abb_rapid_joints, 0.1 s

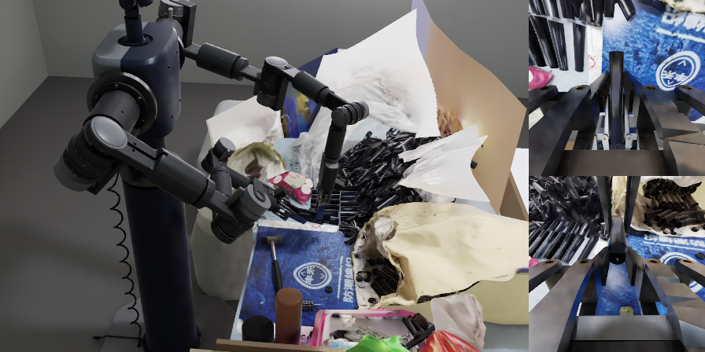R joints -42 99 -6 -91 -5 95 91, 454 16 88, 80 12 -58, 14 -99 0, 21. L joints 11 108 -1 -25 92 -87 130, 507 23 106, -13 -2 -99, 13 -99 0, 19. Camera 502 -1497 1273, -9 82 -56, 99 11 0
T_ROB_R: MoveAbsJ [-41.5,99.4,-6.0,-91.4,-5.2,94.5,90.5], vmax, fine, tool0;
T_ROB_R: g_MoveTo 20.7;
T_ROB_L: MoveAbsJ [10.7,107.8,-0.7,-25.1,92.4,-87.2,129.9], vmax, fine, tool0;
T_ROB_L: g_MoveTo 19.4;

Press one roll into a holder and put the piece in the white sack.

T_ROB_R: MoveAbsJ [-41.3,99.4,-6.2,-91.5,-5.6,94.6,90.6], vmax, fine, tool0;
T_ROB_R: g_MoveTo 16.6;
T_ROB_L: MoveAbsJ [10.7,107.4,-0.6,-26.0,92.8,-87.0,129.0], vmax, fine, tool0;
T_ROB_L: g_MoveTo 16.6;
